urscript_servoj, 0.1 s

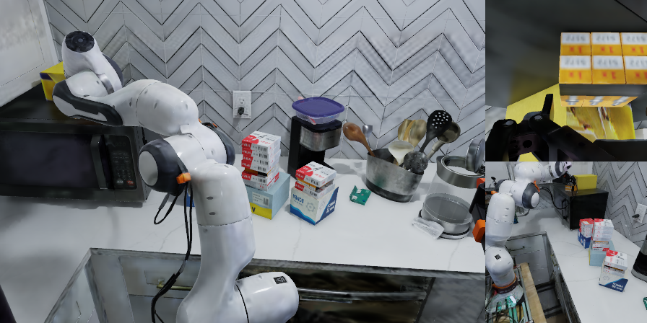R joints 18 25 27 -67 -28 136 21, 686 493 382, 64 33 -69, -46 89 0, 87. Camera -502 21 835, 86 -5 -51, -5 -100 1
servoj([0.3125, 0.4317, 0.4692, -1.1777, -0.4837, 2.3698, 0.3709])
rq_move(2)

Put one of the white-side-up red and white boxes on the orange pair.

servoj([0.2637, 0.3137, 0.4916, -1.2558, -0.4077, 2.2977, 0.3234])
rq_move(1)
